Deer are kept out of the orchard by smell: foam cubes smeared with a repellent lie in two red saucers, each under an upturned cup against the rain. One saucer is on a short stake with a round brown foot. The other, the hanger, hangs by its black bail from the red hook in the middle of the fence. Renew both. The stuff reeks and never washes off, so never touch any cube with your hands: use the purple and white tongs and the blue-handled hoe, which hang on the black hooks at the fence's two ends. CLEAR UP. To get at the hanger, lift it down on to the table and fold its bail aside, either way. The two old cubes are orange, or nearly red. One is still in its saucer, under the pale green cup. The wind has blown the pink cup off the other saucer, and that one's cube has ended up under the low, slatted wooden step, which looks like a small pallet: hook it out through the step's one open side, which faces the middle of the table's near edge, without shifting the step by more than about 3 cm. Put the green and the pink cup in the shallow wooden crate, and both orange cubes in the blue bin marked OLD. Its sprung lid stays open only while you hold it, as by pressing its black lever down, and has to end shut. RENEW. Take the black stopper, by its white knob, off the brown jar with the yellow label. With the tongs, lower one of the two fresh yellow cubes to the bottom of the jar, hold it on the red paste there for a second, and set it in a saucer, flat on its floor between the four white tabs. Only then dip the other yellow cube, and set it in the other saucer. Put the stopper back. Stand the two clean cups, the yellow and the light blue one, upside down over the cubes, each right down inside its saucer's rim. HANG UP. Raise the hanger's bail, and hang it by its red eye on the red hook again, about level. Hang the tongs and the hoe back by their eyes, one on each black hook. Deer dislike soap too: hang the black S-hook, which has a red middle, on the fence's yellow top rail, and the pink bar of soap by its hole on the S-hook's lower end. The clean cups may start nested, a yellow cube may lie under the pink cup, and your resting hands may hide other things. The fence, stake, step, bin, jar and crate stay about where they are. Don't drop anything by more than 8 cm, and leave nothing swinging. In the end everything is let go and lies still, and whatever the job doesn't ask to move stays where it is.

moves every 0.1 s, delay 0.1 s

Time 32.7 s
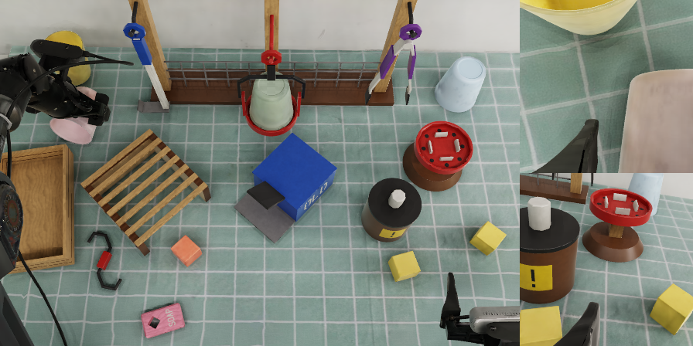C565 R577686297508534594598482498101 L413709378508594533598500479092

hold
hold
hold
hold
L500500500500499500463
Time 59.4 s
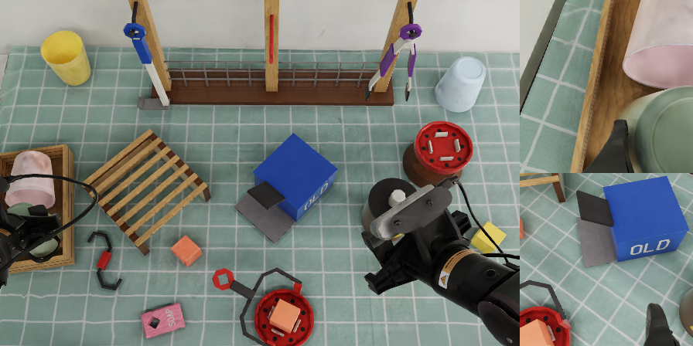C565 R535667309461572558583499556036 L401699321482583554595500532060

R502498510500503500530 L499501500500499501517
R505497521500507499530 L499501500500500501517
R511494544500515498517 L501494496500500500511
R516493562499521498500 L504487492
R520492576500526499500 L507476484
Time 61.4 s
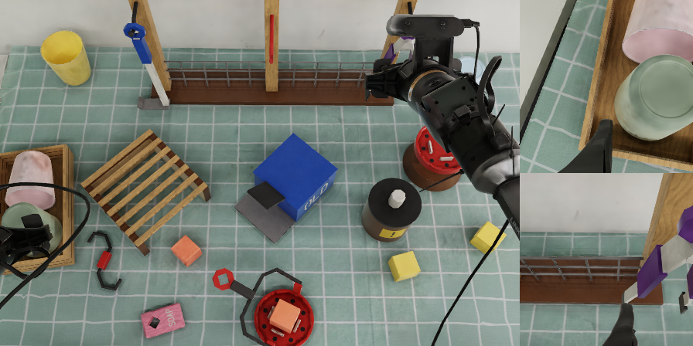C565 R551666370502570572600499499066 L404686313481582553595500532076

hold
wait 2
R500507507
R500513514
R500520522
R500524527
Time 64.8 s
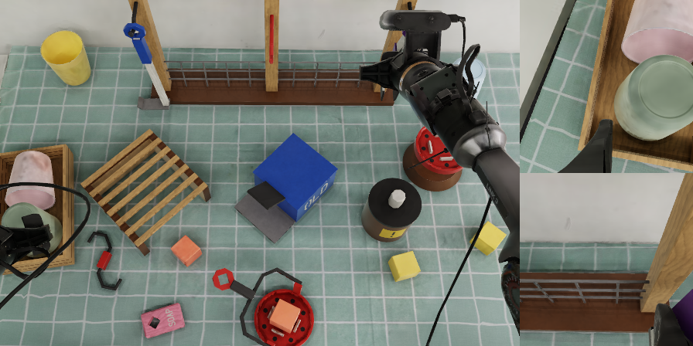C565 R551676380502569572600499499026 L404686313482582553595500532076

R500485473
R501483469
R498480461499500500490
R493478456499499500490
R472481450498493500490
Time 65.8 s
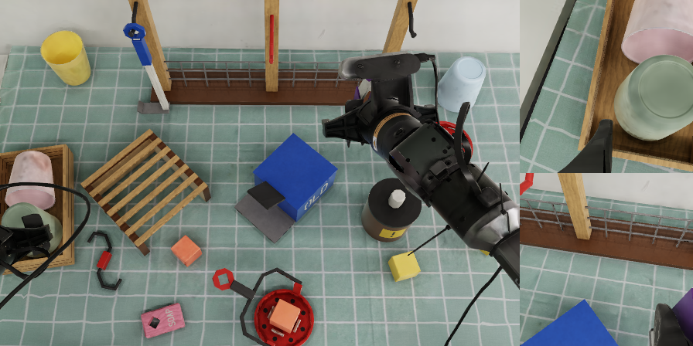C565 R530661350487571570598500518026 L404686313482582553595500532076

R434496446497481501490
R434494448498481502490
R435495450499481503490
R434500450499481503490
R435518453500481501490
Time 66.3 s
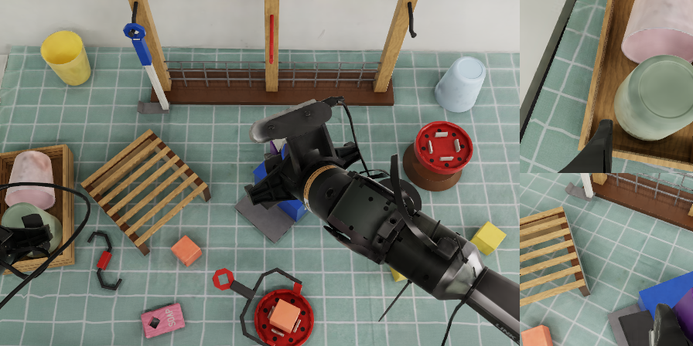C565 R501659330466571561589503545026 L404686313482582553595500532076

R436533457500480499490
R443543462501480498490
R450551464501480496490
R463545470501484496490
R473536476501487497490
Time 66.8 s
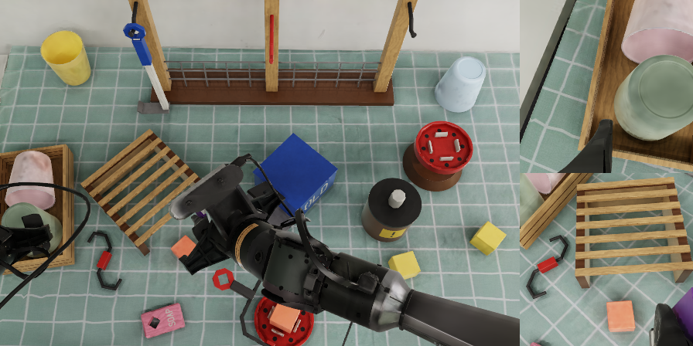C565 R477672315452572551574502567026 L404686313482582553595500532076

R485521486500493499490
R493511492500496499490
R498507495
R499506496
R499506496
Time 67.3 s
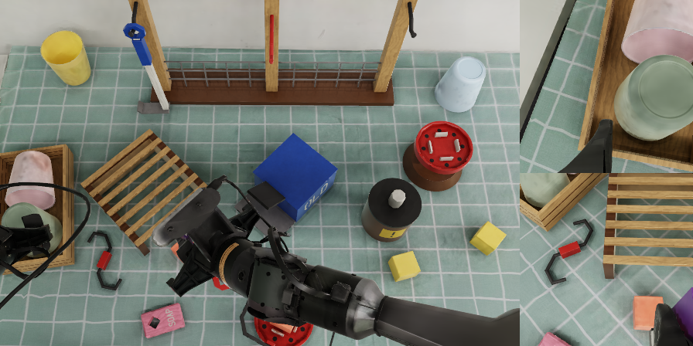C565 R472677311449572547569501573026 L404686313482582553595500532076

R499506496
R499506496
R500505497
R500502499
hold
hold
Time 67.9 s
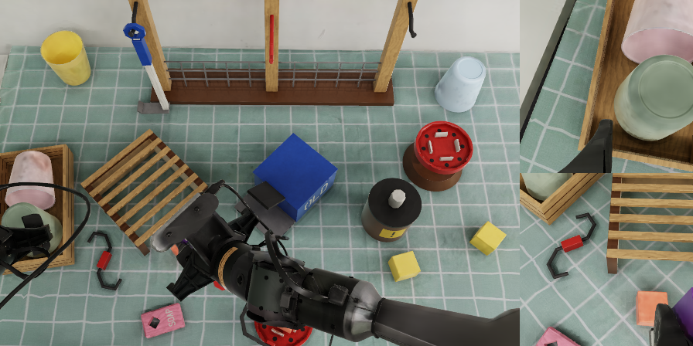C565 R472679310449573547568500574026 L404686313482582553595500532076

hold
R492503506500500501515
R485506512501500501515
R480511517501500502509
R479513519502501502500
R486515515
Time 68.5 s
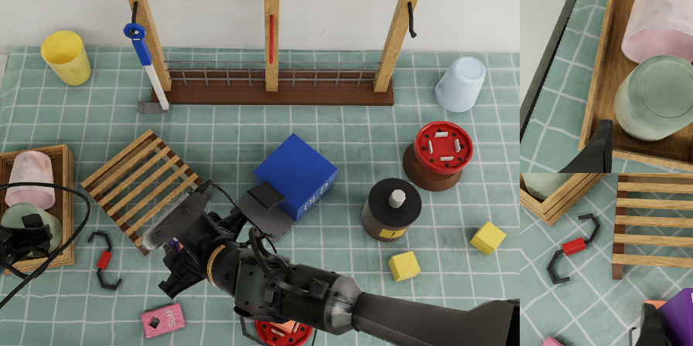C565 R467683313449573546567500574042 L404686313482582553595500532076

R492515510
R497507507
R500502505
R502500504
R502500504
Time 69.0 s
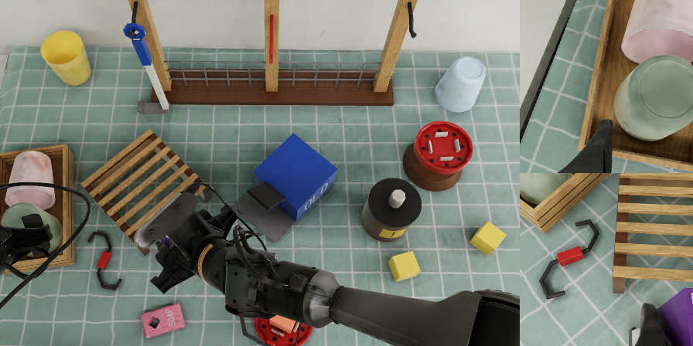C565 R464688315448571547567500574042 L404686313482582553595500532076

R502500504
R502500503
R501500502
hold
hold
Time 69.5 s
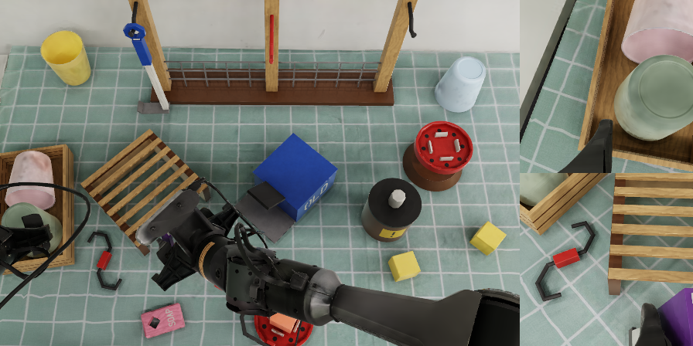C565 R464688316448571548568500574042 L404686313482582553595500532076

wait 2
R500500500500500500481
R500500500500500500481
R500500500500500500489
R500500500500500500493
R500500500500500500493
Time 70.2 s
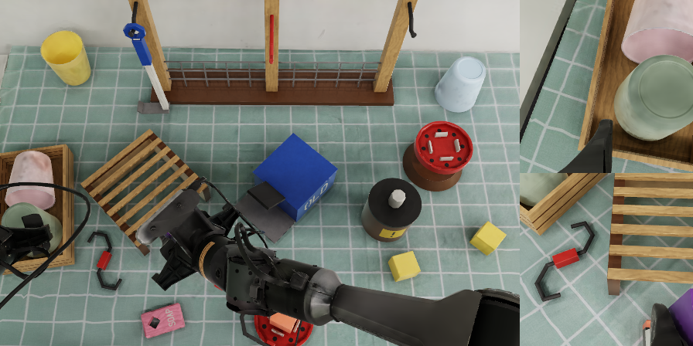C565 R464688316448571548568500574030 L404686313482582553595500532076

R500500500500500500493
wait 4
R500490499 L510500503499504499460
R501480499 L521499505498508498460
R505463500 L542497510496517497460
R509448501500499501490 L558497512495523496460
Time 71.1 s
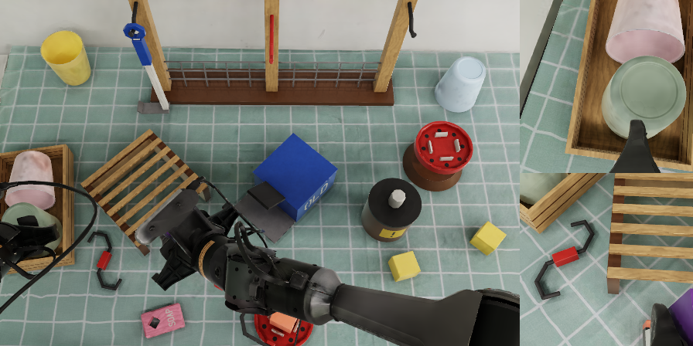C565 R465687316449572547567499574030 L408685314486583554597500526037

R531444503500497500490 L572497515493528496471
R551448504500495499504 L579498515493530496489
R568461502497495499500 L583498516493529497500
R576474497493496500490 L584498516493529498500
R578488497492496500490 L584498516494527500500
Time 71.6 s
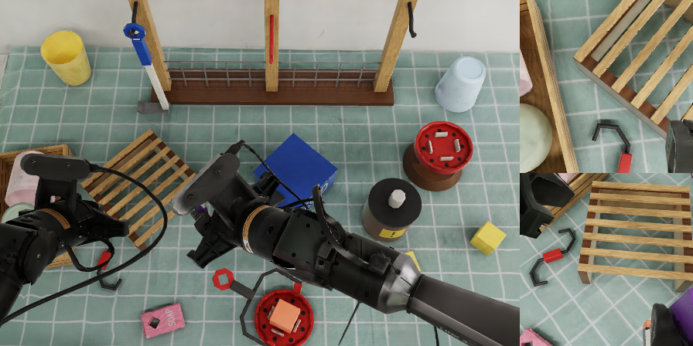C565 R481668318447572545565500576030 L440682321512586549599495484000

R577495498493495501504 L583497516496527501500
R570501504495497502500 L584498515498526502500
R563504509496498504490 L583499516499525503500
R553505512497500506490 L581503515501524504500
R546505513497502509504 L578506516503523505500
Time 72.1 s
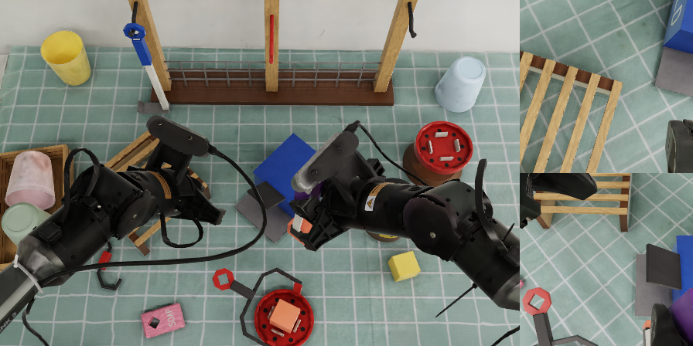C565 R513668322446575538565508575030 L476679327529587539586494450000

R532502509498502509500 L558518512503518505500
R522500506498502508490 L539528509503513504500
R509497501499500506490 L518535505502507503500
R501495497500499504504 L506538503501503502500
R497495495500498503500 L497538498
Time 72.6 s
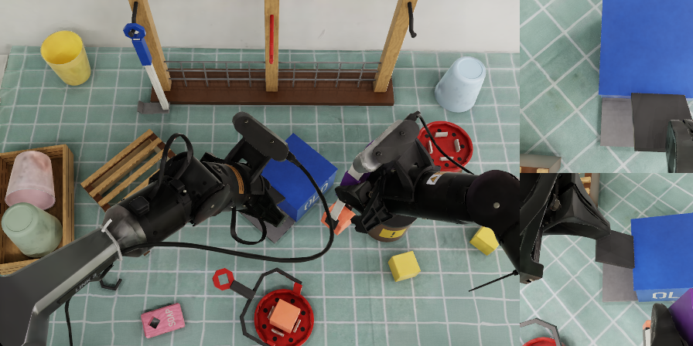C565 R526670327442572540568516571030 L496687330533587536575499434000

R497495495500498502490 L492536493
R497495495 L493534495
R496495495500498502504 L495536496
R497496496 L494537496498501503500
R498497497500499501490 L494540496497500504500
